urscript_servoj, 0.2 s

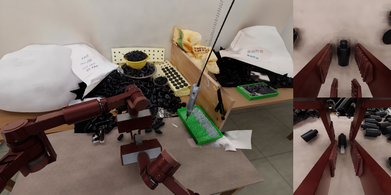R joints 145 -95 -138 -93 -10 77 39, 577 48 41, 81 19 -56, 23 -97 0, 19. L joints -4 93 -6 -61 -75 89 -78, 619 61 19, 1 0 -100, 26 -96 0, 32. Base. Camera 179 1 641, 77 0 -64, 0 -100 0
servoj([2.5272, -1.6658, -2.4152, -1.6149, -0.1663, 1.3360, 0.6841]) # right
rq_move(202) # right
servoj([-0.0735, 1.6158, -0.1018, -1.0636, -1.3089, 1.5537, -1.3657]) # left
rq_move(165) # left
set_base([0.000, 0.000, 0.0000])

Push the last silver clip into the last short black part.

servoj([2.5238, -1.5430, -2.3481, -1.7422, 0.0124, 1.3402, 0.5479]) # right
rq_move(201) # right
servoj([-0.0888, 1.6104, -0.1099, -1.0791, -1.3207, 1.5742, -1.3657]) # left
rq_move(170) # left
set_base([0.000, 0.000, 0.0007])
